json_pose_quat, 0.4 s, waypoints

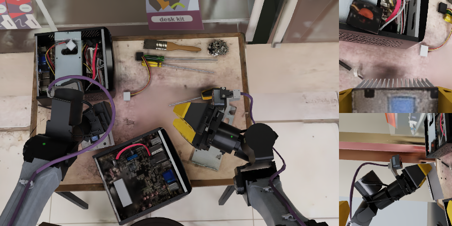R 288 -29 194, 37 93 -1, -2 -1 -100, 92. L 307 182 102, 55 -9 -83, 27 -92 28, 70. Camera 54 -22 1052, 27 1 -96, 6 -100 0
{"right": {"position": [0.288, -0.029, 0.194], "rotation": [0.691, -0.698, 0.140, -0.128], "gripper": 0.092}, "left": {"position": [0.307, 0.182, 0.102], "rotation": [0.098, 0.941, 0.172, 0.274], "gripper": 0.070}}

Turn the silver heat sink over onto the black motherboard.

{"right": {"rotation": [0.690, -0.698, 0.140, -0.127], "gripper": 0.093}, "left": {"position": [0.313, 0.157, 0.145], "rotation": [0.281, 0.863, 0.215, 0.361], "gripper": 0.029}}
